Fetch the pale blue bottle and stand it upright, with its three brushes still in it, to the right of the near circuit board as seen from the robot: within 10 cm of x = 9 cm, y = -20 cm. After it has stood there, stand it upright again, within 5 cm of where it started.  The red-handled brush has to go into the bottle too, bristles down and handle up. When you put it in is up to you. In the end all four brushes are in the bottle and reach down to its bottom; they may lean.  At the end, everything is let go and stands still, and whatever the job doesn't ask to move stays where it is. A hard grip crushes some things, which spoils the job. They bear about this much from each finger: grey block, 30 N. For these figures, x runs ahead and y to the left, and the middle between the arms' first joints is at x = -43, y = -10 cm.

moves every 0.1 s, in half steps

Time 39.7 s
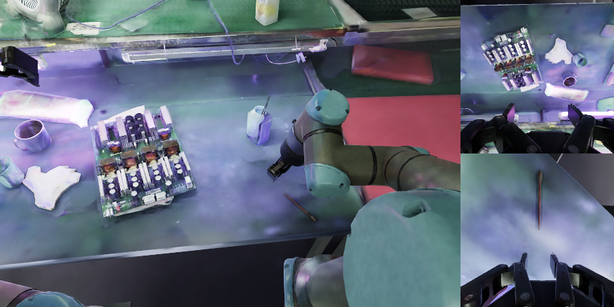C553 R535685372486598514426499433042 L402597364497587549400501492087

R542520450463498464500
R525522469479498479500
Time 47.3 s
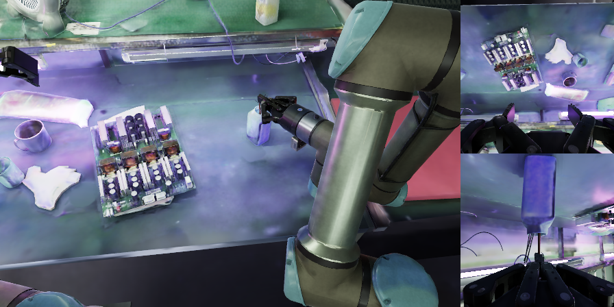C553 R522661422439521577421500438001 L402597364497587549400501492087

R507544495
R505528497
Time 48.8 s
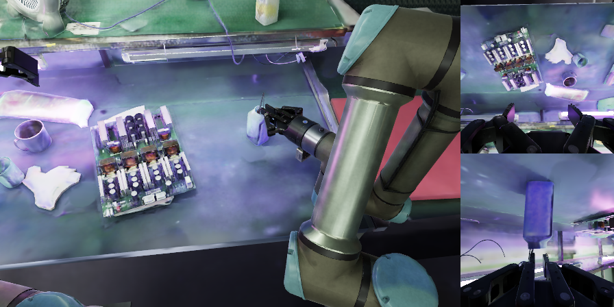C553 R525666418440521577421500438015 L402597364497587549400501492087

R540526450479500489500
R538540453472500484540
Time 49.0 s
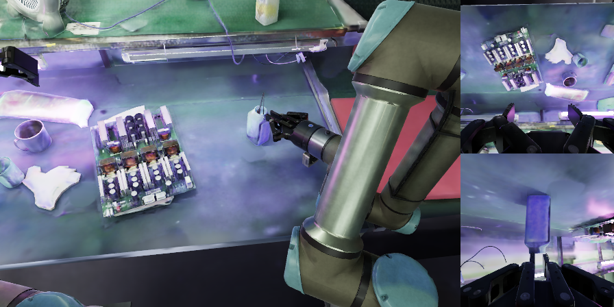C553 R530669412441530575421498438015 L402597364497587549400501492087

R530546460469498481540
R522542473474498484540
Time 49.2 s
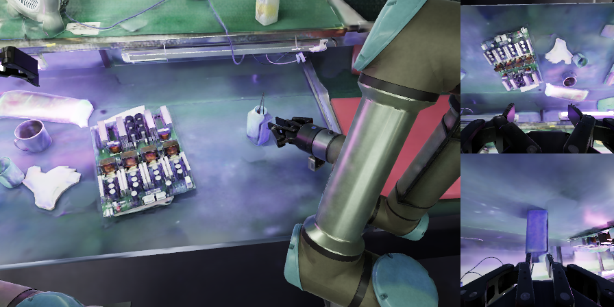C553 R532673409442540571422497438034 L402597364497587549400501492087

R515532480479498489540
R507516491491500495540
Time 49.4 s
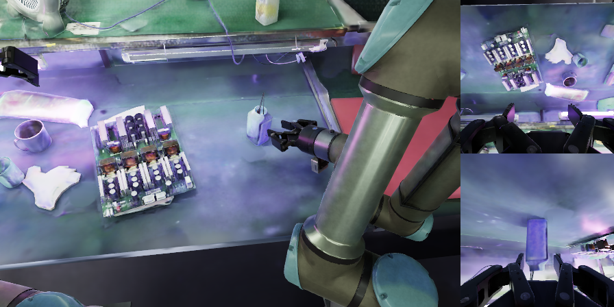C553 R534676407443546568422496438060 L402597364497587549400501492087

R503506496496500497534
R500500500500500500521
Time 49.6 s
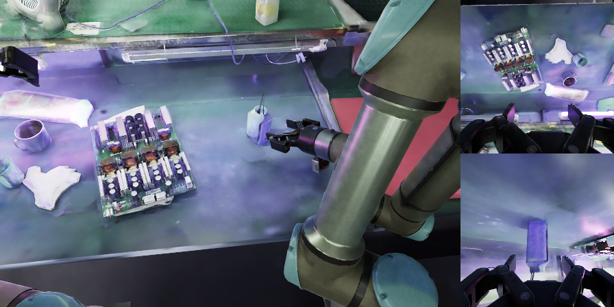C553 R534676407444547568422496438083 L402597364497587549400501492087

R498502500500500500508
hold
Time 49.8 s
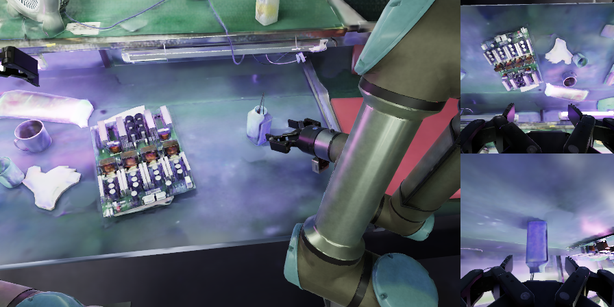C553 R534676407443547568422496438087 L402597364497587549400501492087

hold
hold
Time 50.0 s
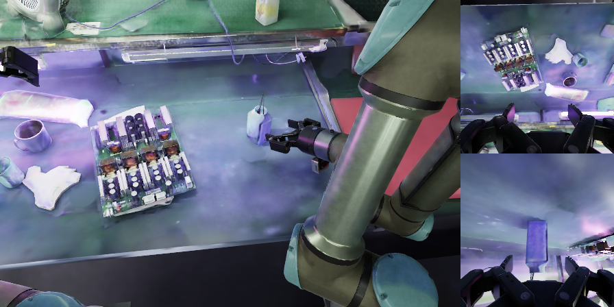C553 R534676407444547568422496438087 L402597364497587549400501492087

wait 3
R495504507
R490508513
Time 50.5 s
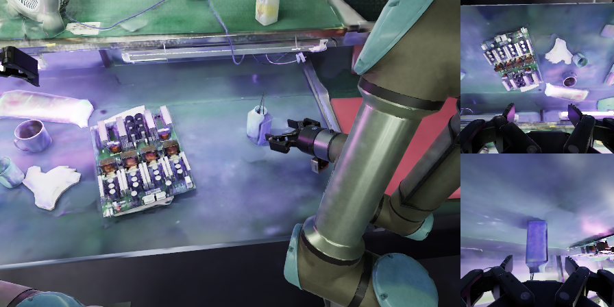C553 R534676407444547568422496438087 L402597364497587549400501492087

R477520529
R468528540
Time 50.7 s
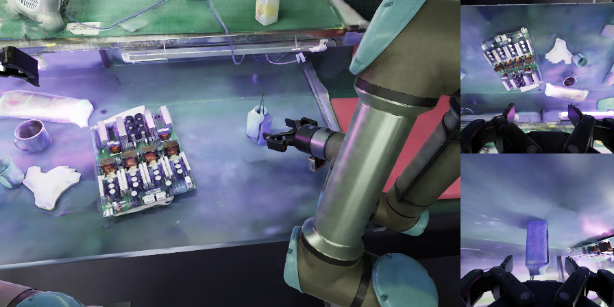C553 R531678410444547568422496438087 L402597364497587549400501492087

R457538554
R455540556
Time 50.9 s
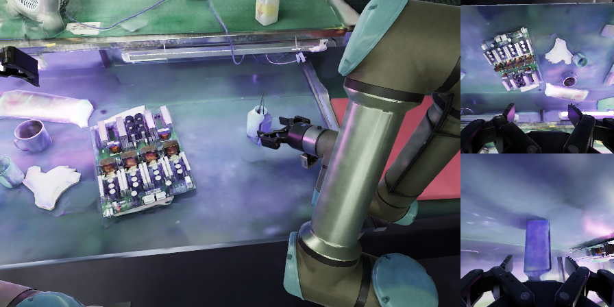C553 R527681415444547568422496438087 L402597364497587549400501492087

R460536549
R468530540
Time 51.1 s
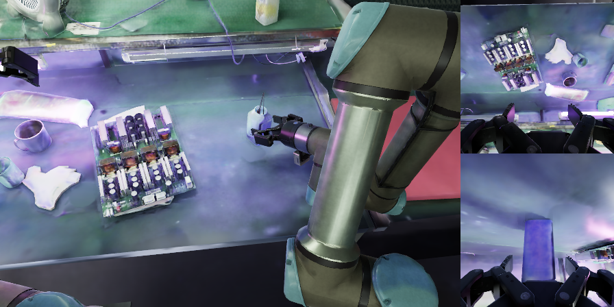C553 R524685420444547568422496438087 L402597364497587549400501492087

R480520523498500500460
R488512514498500500460
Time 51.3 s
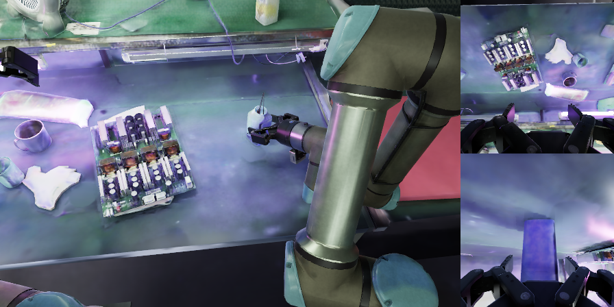C553 R522686422444547568422496438079 L402597364497587549400501492087

R495506503498500500460
R497502504500500500460
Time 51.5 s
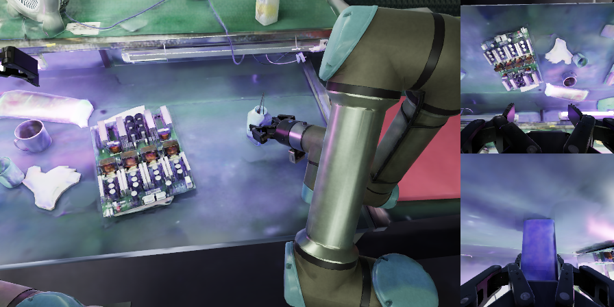C553 R522686422444547568422496438055 L402597364497587549400501492087

R498502502500500500460
R498502502500500500460
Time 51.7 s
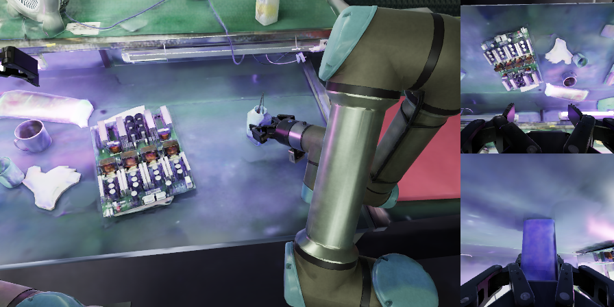C553 R521686423444547568422496438054 L402597364497587549400501492087

R500498500500500500460
R500492500500500502460
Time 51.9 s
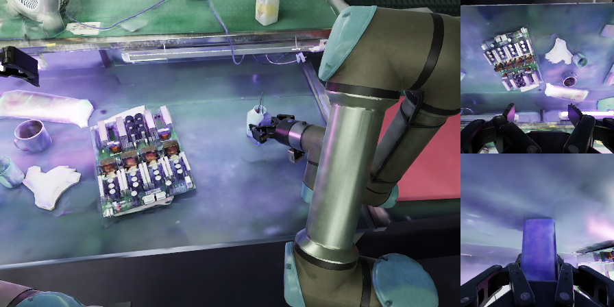C553 R521686423444547568422496438054 L402597364497587549400501492087

R500476500
R500464500
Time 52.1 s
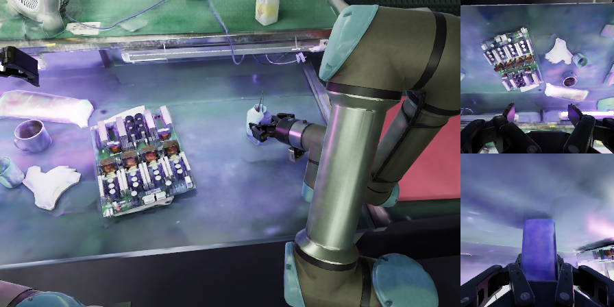C553 R521685423443547568422495438054 L402597364497587549400501492087

R502456498
R502458498
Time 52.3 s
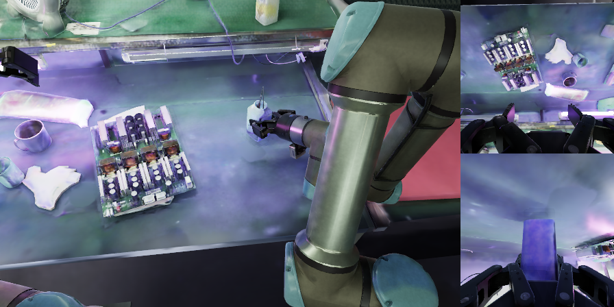C553 R521681423443547568422495438054 L402597364497587549400501492087

R502466500
R500476500
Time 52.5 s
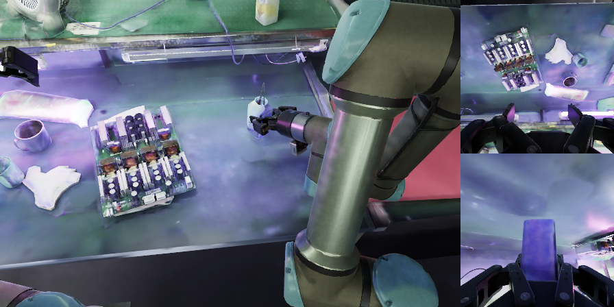C553 R521677423443547568422495438054 L402597364497587549400501492087

R500490500
R500496500
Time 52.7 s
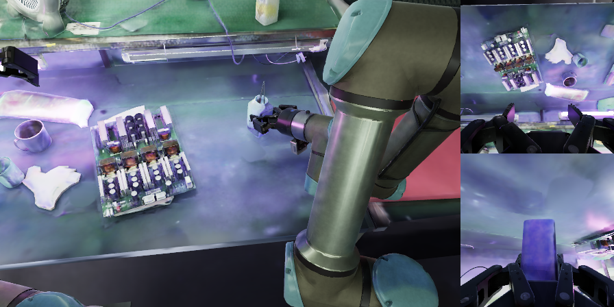C553 R521676423443547568422495438054 L402597364497587549400501492087

hold
hold
R511500506
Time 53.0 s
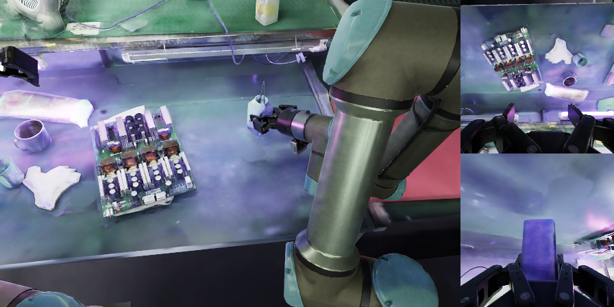C553 R521676423443547568422495438054 L402597364497587549400501492087

R523500512
R553500526
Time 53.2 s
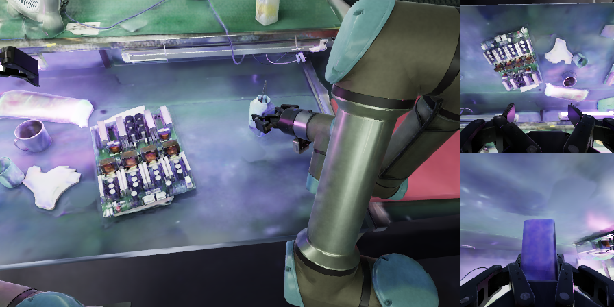C553 R523676423443547568422495438054 L402597364497587549400501492087

R573498536500498500490
R604498550
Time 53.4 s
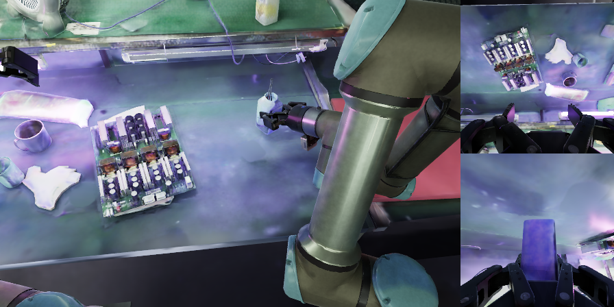C553 R529677426443547568422495438054 L402597364497587549400501492087

R617496556502496500490
R626498562
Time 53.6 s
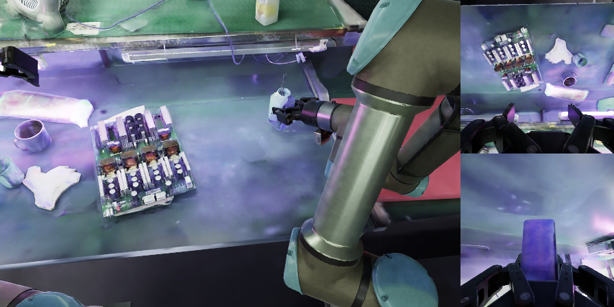C553 R542677433442547567423495437054 L402597364497587549400501492087

R626496560502496498490
R626498560
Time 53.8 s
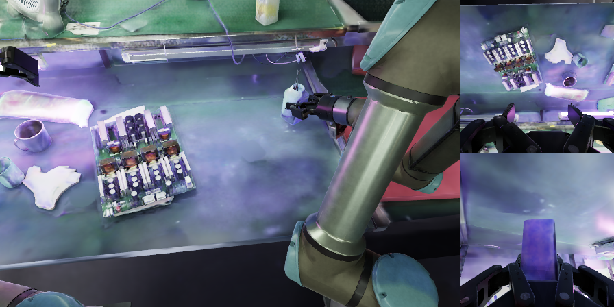C553 R550677437442547567423495436054 L402597364497587549400501492087

R628496560500496498490
R628498562
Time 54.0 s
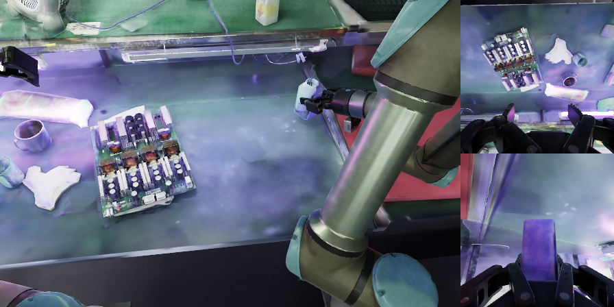C553 R564676443441547566424495435054 L402597364497587549400501492087

R626498560500496500490
R622500561
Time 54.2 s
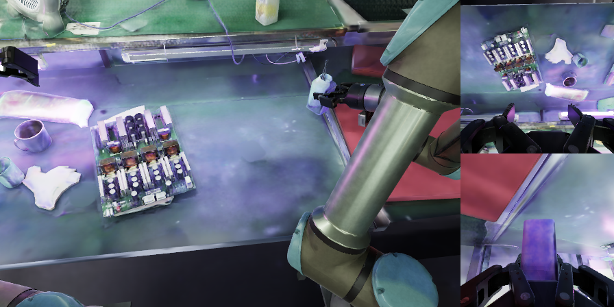C553 R576676449440547565425495434054 L402597364497587549400501492087

R618500563
R588500572500498500490
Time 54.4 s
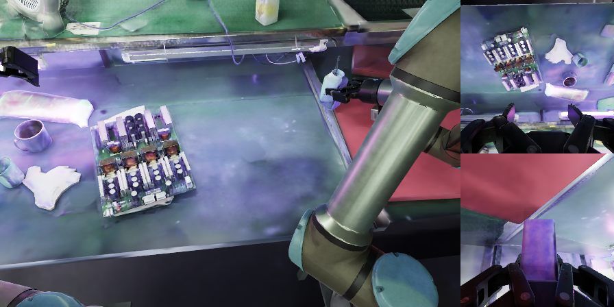C553 R583676453440547565425495434054 L402597364497587549400501492087

R561500580
R510500595500496500490
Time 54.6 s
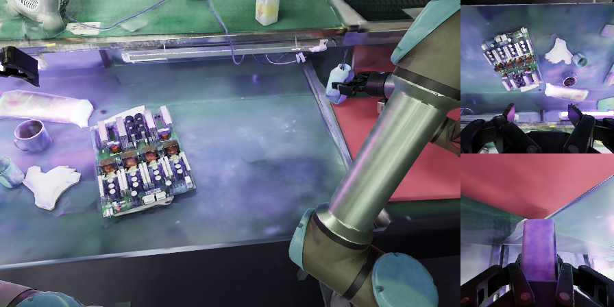C553 R590676462440547564426496433054 L402597364497587549400501492087

R478502604
R455512598500496500490
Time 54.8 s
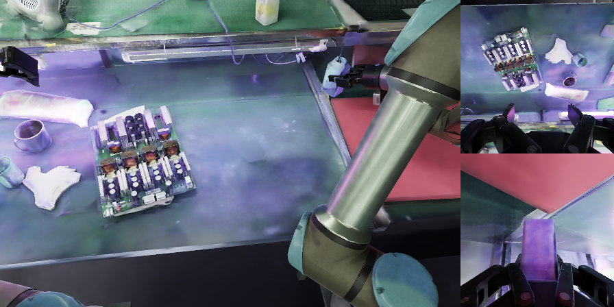C553 R588676472439547564426495433054 L402597364497587549400501492087

R454522586
R465536557
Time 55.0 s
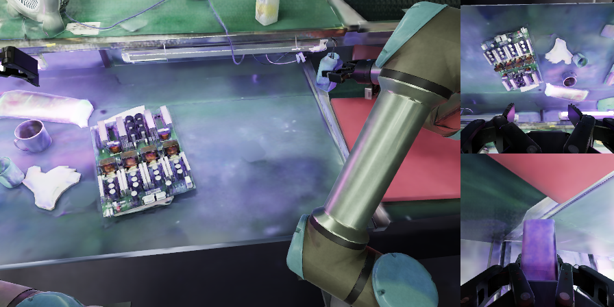C553 R584678479438547563427496432054 L402597364497587549400501492087

R476542539
R492542515
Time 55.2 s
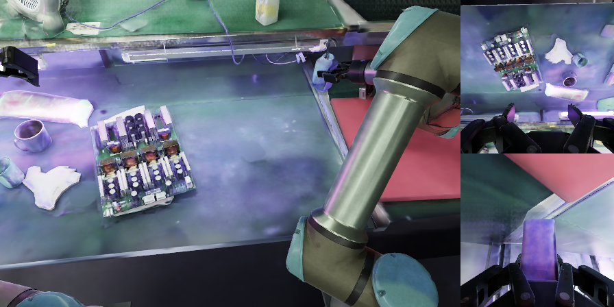C553 R582681481438547563427495432054 L402597364497587549400501492087

R497536506
R500522500
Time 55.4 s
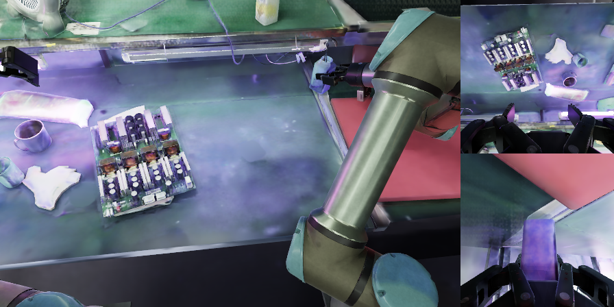C553 R582685482438547563427495432054 L402597364497587549400501492087

R500514500
R500504500
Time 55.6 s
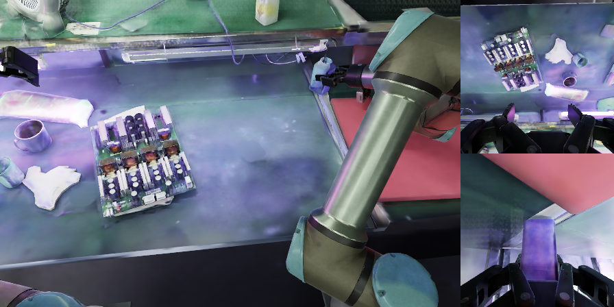C553 R582686482438547563427495432054 L402597364497587549400501492087

hold
hold
hold
